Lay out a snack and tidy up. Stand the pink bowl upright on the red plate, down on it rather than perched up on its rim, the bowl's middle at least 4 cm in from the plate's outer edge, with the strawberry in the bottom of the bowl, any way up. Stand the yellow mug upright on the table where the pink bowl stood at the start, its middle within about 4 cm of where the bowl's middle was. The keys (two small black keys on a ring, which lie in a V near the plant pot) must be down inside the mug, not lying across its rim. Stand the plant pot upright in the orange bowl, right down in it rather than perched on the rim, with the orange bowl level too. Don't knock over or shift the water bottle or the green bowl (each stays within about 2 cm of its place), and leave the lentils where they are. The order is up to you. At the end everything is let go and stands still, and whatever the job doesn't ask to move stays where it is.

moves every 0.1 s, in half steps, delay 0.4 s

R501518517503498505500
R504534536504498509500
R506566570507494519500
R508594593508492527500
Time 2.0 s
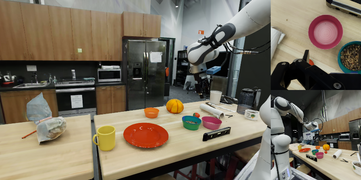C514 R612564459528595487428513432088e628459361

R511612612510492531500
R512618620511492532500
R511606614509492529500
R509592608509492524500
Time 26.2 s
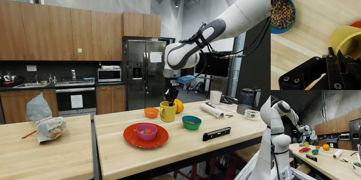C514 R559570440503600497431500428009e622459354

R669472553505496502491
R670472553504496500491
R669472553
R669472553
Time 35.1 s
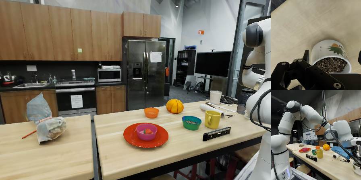C514 R714602478504597526402499522088e642473397

R505516515495504504500
R502516510495504504500
R502516508495502504460
R501516506495502504460
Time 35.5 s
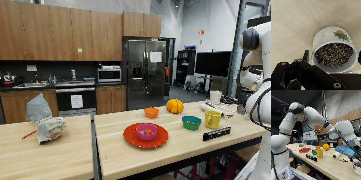C514 R716602485506596527402501521088e642476401

R501514506496502502460
R502514504496502502460
R500514500496500500460
R499514498497500499460
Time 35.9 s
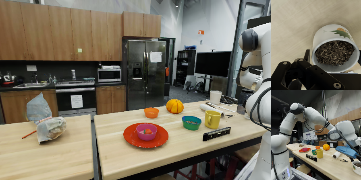C514 R717602486505596526402500522080e643477402

R495504485
R494496472
R488470461
R485444450
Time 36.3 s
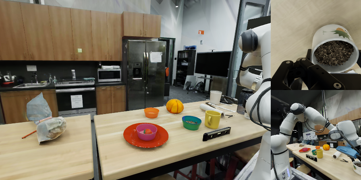C514 R717602487505596526403499522080e643478403

R464398433498504501490
R441354426501510502490
R398334433504514503490
R358336437507516506490
R318372451511516508490
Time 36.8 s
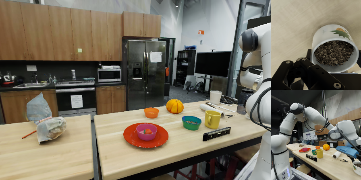C514 R718601483507597523403502523080e641475399

R295410464511516508490
R286448477509514509490
R286472490508514507490
R292484498507512506490
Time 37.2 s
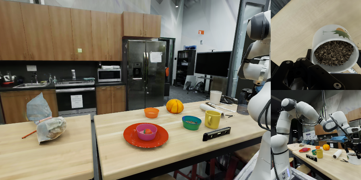C514 R707579478512597520405505531080e637466382

R300490503506512504490
R306490505506512504490
R311488507506514504490
R313486506505514502490
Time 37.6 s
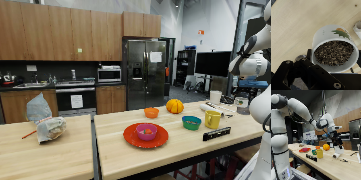C514 R677575478511597521408502540080e635460367

R316486504505514502490
R319486505503512501490
R322486506503512501490
R325486514502514499490
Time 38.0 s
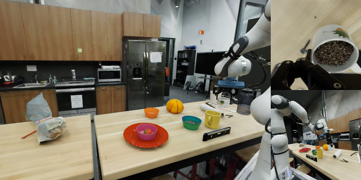C514 R649576482512597521411501547080e631460365

R325488523502514499490
R325490527502514499490
R324492530502514499490
R325494531501514497490
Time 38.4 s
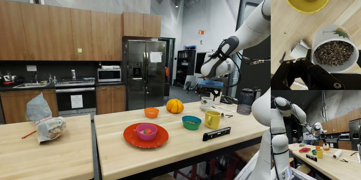C514 R621576483513597521415500553080e626460367

R326494533501514497490
R324492534501514497490
R323492537501514497490
R323492537501514497490
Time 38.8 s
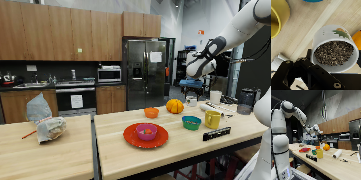C514 R594576486514597520420499559080e620462373

R321494538501514497490
R322504539503516496490
R322514539503518496490
R345532537503514496490
